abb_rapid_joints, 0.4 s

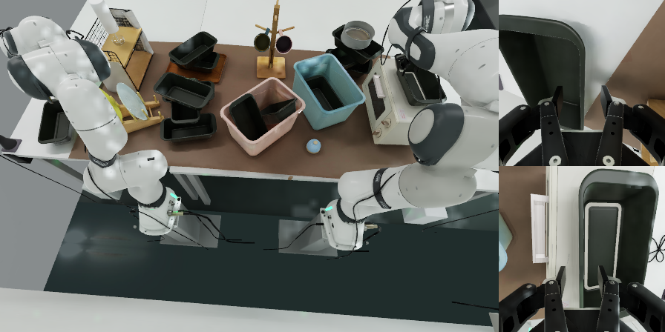R joints -2 -17 -9 -121 -21 109 -10, 476 -575 298, 4 -29 -96, 11 -95 29, 44. L joints 17 24 24 -101 14 113 17, 380 886 88, -41 17 -90, 28 -91 -30, 49. Camera -272 -10 951, 41 3 -91, 8 -100 1
T_ROB_R: MoveAbsJ [-2.3,-16.7,-8.9,-120.6,-21.0,108.6,-9.5], vmax, fine, tool0;
T_ROB_R: g_MoveTo 44.2;
T_ROB_L: MoveAbsJ [17.0,24.0,23.6,-101.1,14.3,112.8,16.7], vmax, fine, tool0;
T_ROB_L: g_MoveTo 49.3;

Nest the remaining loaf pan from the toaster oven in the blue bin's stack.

T_ROB_R: MoveAbsJ [-2.6,-15.0,-11.0,-125.9,-22.2,115.7,-9.3], vmax, fine, tool0;
T_ROB_R: g_MoveTo 36.4;
